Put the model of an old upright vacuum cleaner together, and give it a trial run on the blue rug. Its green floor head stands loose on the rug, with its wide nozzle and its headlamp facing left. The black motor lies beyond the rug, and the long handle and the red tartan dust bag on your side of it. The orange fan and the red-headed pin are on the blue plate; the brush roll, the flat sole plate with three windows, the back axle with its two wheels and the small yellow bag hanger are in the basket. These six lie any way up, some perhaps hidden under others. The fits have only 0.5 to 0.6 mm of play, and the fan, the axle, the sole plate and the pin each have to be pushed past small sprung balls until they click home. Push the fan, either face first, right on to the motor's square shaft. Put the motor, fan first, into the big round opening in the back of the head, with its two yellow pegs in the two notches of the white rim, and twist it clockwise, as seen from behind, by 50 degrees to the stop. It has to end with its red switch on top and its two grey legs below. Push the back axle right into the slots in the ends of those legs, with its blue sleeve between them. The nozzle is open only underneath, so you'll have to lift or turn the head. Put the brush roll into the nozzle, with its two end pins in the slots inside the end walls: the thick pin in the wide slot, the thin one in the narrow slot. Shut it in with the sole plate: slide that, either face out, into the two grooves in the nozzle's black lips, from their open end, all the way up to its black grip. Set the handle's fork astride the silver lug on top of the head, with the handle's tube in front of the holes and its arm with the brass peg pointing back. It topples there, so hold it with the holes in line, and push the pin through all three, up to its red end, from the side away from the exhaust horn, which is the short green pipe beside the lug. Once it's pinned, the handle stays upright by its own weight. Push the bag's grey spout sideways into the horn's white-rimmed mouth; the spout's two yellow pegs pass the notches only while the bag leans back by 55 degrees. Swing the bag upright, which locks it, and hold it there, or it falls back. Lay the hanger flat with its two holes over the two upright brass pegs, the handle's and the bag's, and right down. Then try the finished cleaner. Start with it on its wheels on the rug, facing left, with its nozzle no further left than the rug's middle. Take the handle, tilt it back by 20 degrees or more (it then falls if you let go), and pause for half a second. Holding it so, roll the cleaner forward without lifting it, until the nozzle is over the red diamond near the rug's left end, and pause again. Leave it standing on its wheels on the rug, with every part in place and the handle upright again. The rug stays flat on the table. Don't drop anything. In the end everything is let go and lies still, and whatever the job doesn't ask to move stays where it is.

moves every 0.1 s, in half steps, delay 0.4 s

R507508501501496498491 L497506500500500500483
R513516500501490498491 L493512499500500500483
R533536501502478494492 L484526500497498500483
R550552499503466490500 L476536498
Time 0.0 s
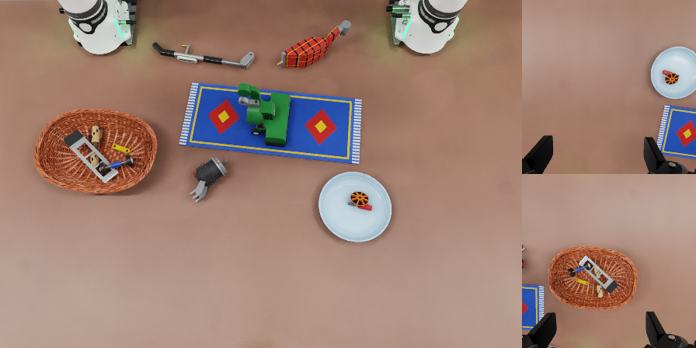C570 R362637332499600506400498502090e364592442 L628639329501600500400501499088e629590446

R564566501503456487500 L464552499493494502500
R571572504503452484500 L455560505492492501500
R559556504501464486500 L461548510492492501500
R557556506501464486500 L457550514492492501500
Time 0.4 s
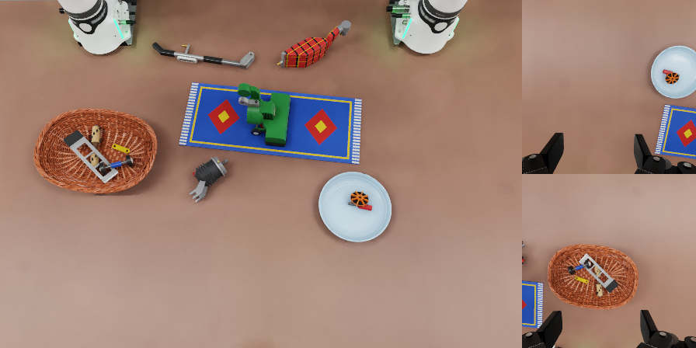C570 R363639332499600507400499497080e365592442 L627641329501600500400501500072e629590446

R560556505500460484500 L456552516490492502500
R552544506499466486500 L465542515490494502500
R556550507500464484500 L462548515490492502500
R562556506500460484500 L459552516490492502500
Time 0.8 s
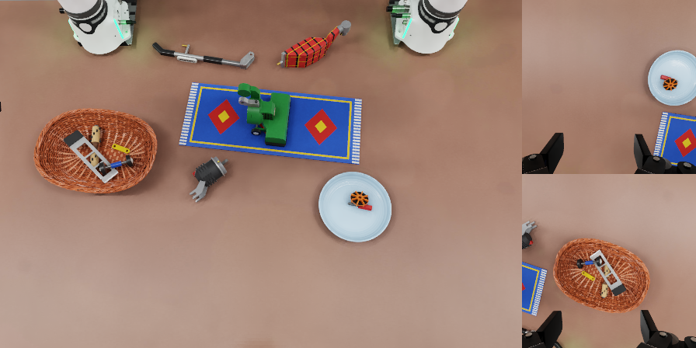C570 R372650332502599510403504477080e366592442 L622651327501600498400501498072e628590447

R552546506499466486500 L465542515493492502500
R557552506500464484500 L459548516493492502500
R563556505500462482500 L457554514490492502500
R553546502498468483500 L464542512490492502500
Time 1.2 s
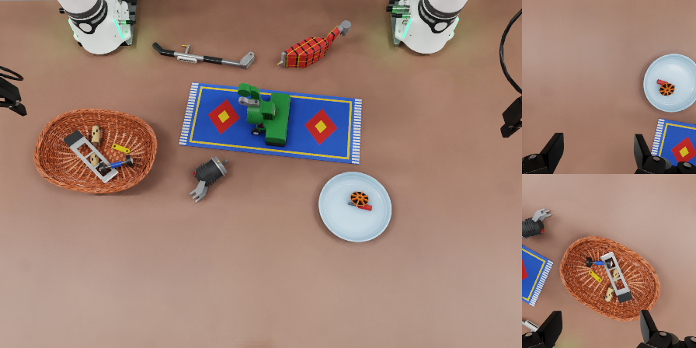C570 R379658333506599512409510460080e366592442 L617659327500600495400500496072e628590449

R556552501498466483500 L460548514490492502500
R561558501498462483500 L459552513490492502500
R553546502497466485500 L466540513492492504500
R558552501497464485500 L463546514492492504500
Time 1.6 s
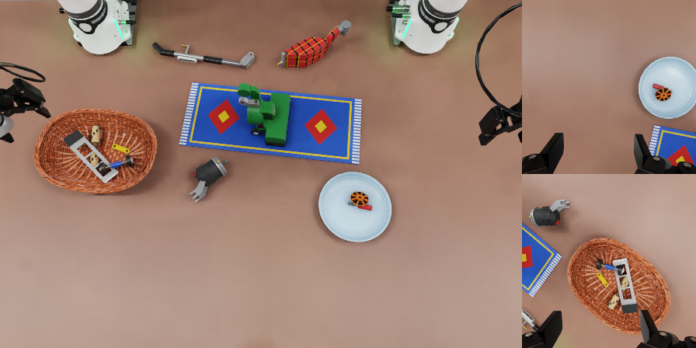C570 R386666334509599514419515444080e367593442 L611668327500600493400499493072e628590451

R563556502497462482500 L460550511492492504500
R556546501498468483500 L464540509492492504500
R558552501497466482500 L460546511493492502500
R561558501497462482500 L455552507490492502500
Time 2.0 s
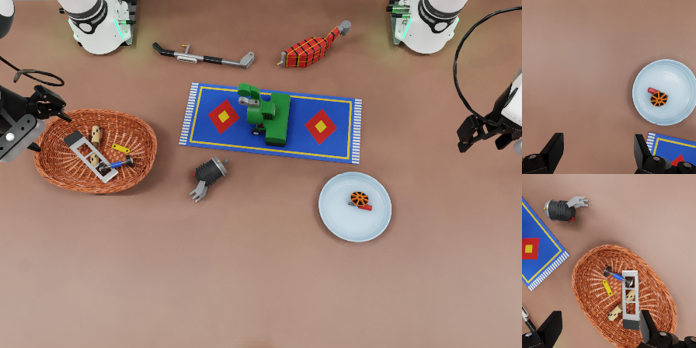C570 R393674334513598515431520431080e368593440 L606676327499599490400498491072e627589451

R554546500495468483500 L462544505493492502500
R558552501497466482500 L461552504493492502500
R563556502495462481500 L459558500492492501500
R553546502495468483500 L467550496492494501500
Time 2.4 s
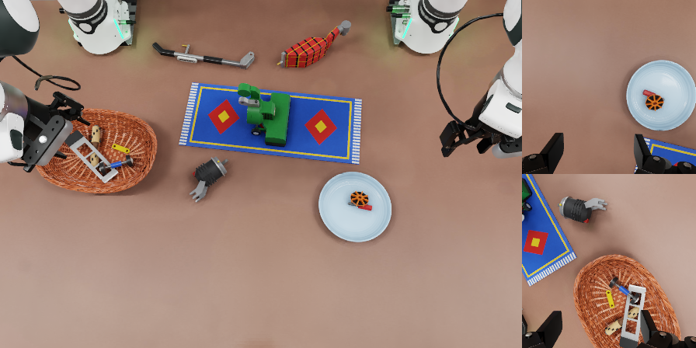C570 R401682334516597517445523420080e369594438 L601684328499599487401497489072e626589451

R557552500497466482500 L464558497493494499500
R563556502495464481500 L461562497493492499500
R554544500494470482500 L468550495493494499500
R558552501494468482500 L464556497493494499500
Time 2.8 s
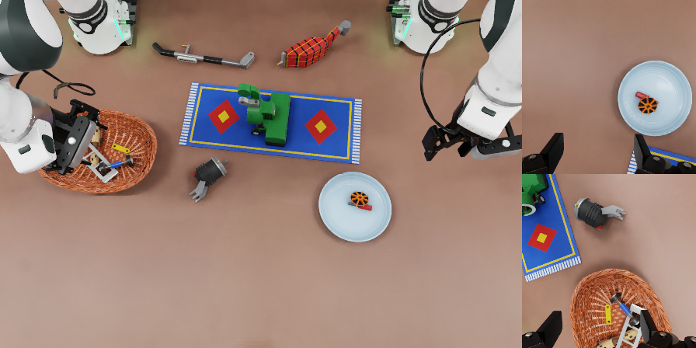C570 R408691335520596519462525411080e371595435 L595692329497599484401495486072e625590450

R563556502494464479500 L463560495492494501500
R554544500494468482500 L468548495493494499500
R557552500494466479500 L464556497493494499500
R562556499494464479500 L461560494493492499500
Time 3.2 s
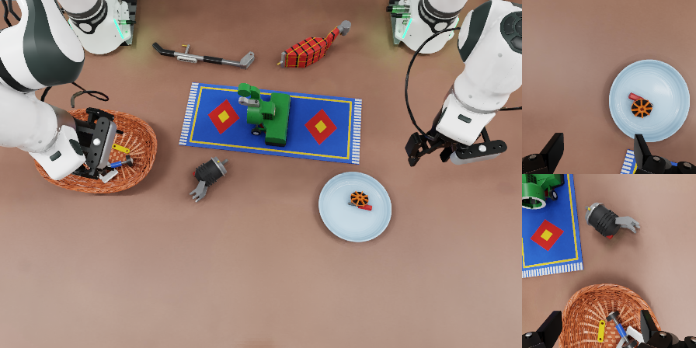C570 R415699335523595521479526406080e372597431 L589701329497598482401494484072e624590447

R554546500494470482500 L465550495493494499500
R560552500492468481500 L463556495492494501500
R564556501492466478500 L460562496492494501500
R555544499492470481500 L467550496492494501500
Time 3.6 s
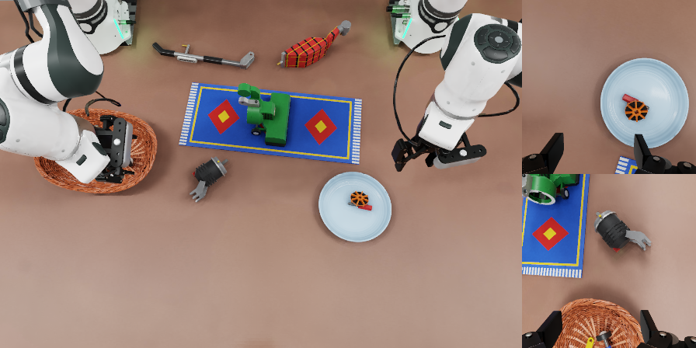C570 R423707335526594523498524403080e374599427 L585709329496598479402492482072e622591443

R557550500492468481500 L461556497492494501500
R562554499492466478500 L457560496492494501500
R557544497492472481500 L464550497493494502500
R559546497491472480500 L461554497493494502500
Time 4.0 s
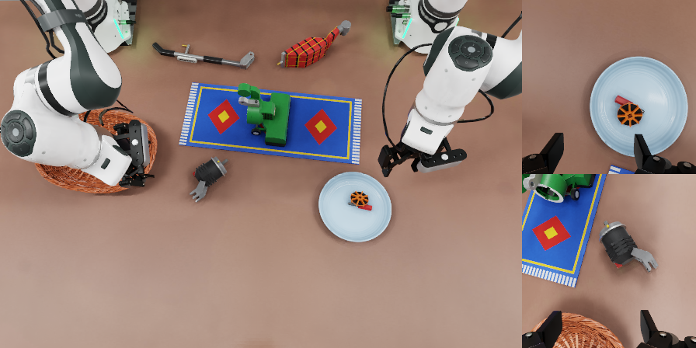C570 R430715336530592524516520403080e375601422 L579718329496597476402491480072e620593438

R558544493491472480500 L465552495493494502500
R558542493491472480500 L467550493493494502500
R545528493495480483500 L475536493496496502500
R542522490495482483500 L479530491496496502500
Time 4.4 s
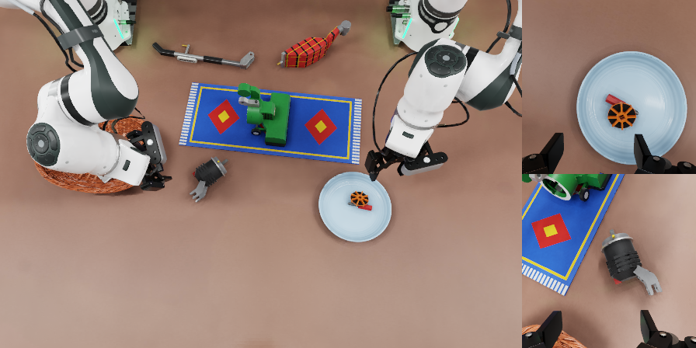C570 R437724337533591526533515407080e377605418 L574726329496596473403490478072e618595432

R537518489494484485500 L482522488494496501500
R536516488494486485500 L481518485493496499500
R533514491496488486500 L480518486494496501500
R530512491497490487500 L481516485
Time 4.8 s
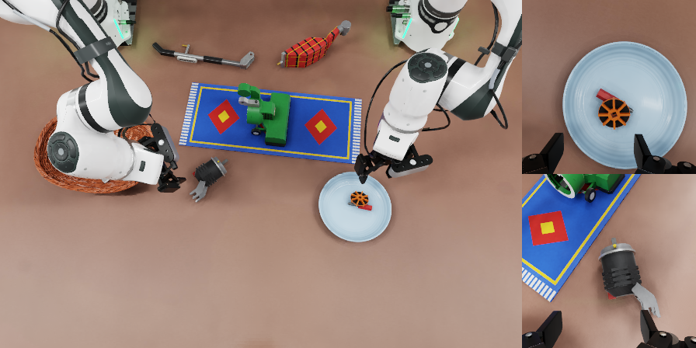C570 R443731338535590527545509411080e378608414 L570734330496596472404489476072e615597427

R529510490497490487500 L483516483
R529508490497492487500 L484514482494498501500
R529508490497492487500 L484514482494498501500
R526506490496492489500 L484512482494498501500
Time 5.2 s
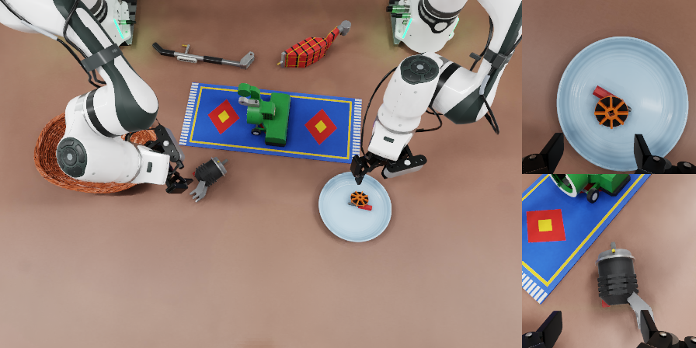C570 R446734338536589528552506415080e379610411 L568737331496596471404488475072e614599425

R522502489498496490500 L487508484
R519498490499498492500 L490504484
R516494490499498492500 L491500482
R515494491499500492500 L494498482
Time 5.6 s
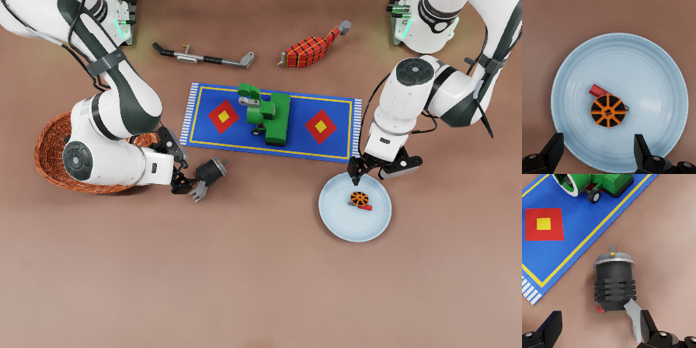C570 R448736338537588529556503417080e379611410 L567739331496595470404488475072e613600424

R513494493501500493500 L494498482
R513494493501500493500 L493500487
R511496493 L495502491
R507498495 L495502496
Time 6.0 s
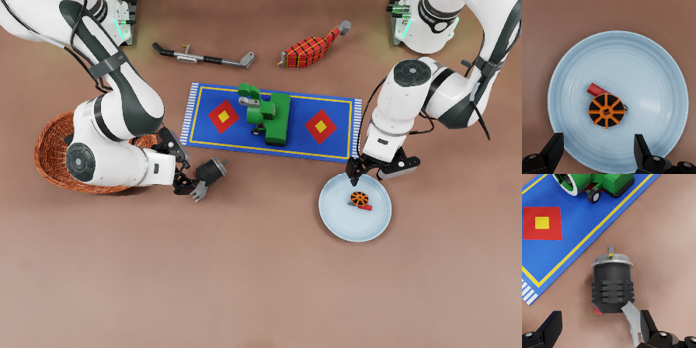C570 R449737337537588529557502418080e380612409 L566740331496595470404488475072e612600423

R504498498
R500500500
hold
hold
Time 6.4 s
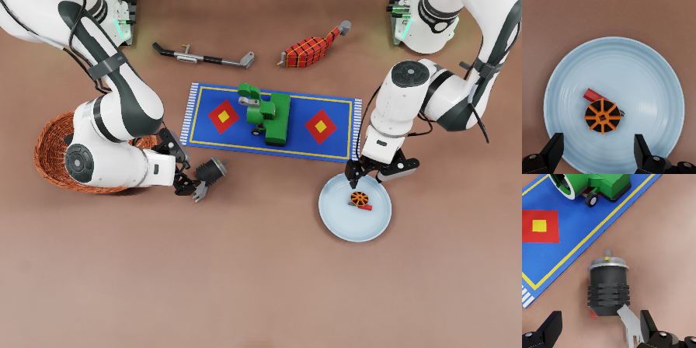C570 R450736336540587529557501418080e379613409 L565740329496595468404487474072e611601422

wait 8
R511526506 L502500501498502499494
R521554512499498502500 L502500501500506497494
R531580515 L502502501500508497494
R530574511 L502502501500506497500
R531580512 L501510498498518493500
